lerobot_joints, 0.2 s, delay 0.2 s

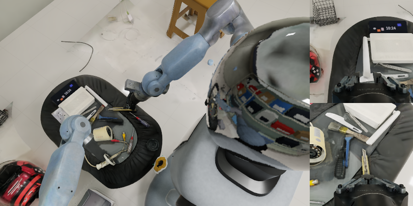R joints 10 43 -81 104 95 -20 32, 469 -104 23, 43 27 -86, 53 -85 0, 0. L joints -2 -51 55 -93 -111 25 -55, 586 117 79, 52 -7 -85, -13 -99 0, 32. Camera 78 179 1030, 25 -35 -90, -81 -58 0
{"right_j1.pos": 10.1, "right_j2.pos": 42.6, "right_j3.pos": -81.2, "right_j4.pos": 103.8, "right_j5.pos": 94.7, "right_j6.pos": -20.5, "right_j7.pos": 31.6, "right_grip.pos": 0, "left_j1.pos": -1.6, "left_j2.pos": -51.4, "left_j3.pos": 54.9, "left_j4.pos": -92.9, "left_j5.pos": -110.7, "left_j6.pos": 25.1, "left_j7.pos": -54.8, "left_grip.pos": 31}

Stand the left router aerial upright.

{"right_j1.pos": 7.5, "right_j2.pos": 40.0, "right_j3.pos": -80.0, "right_j4.pos": 114.2, "right_j5.pos": 99.6, "right_j6.pos": -14.1, "right_j7.pos": 46.4, "right_grip.pos": 30, "left_j1.pos": 0.1, "left_j2.pos": -49.9, "left_j3.pos": 58.6, "left_j4.pos": -95.3, "left_j5.pos": -104.4, "left_j6.pos": 17.4, "left_j7.pos": -52.5, "left_grip.pos": 31}
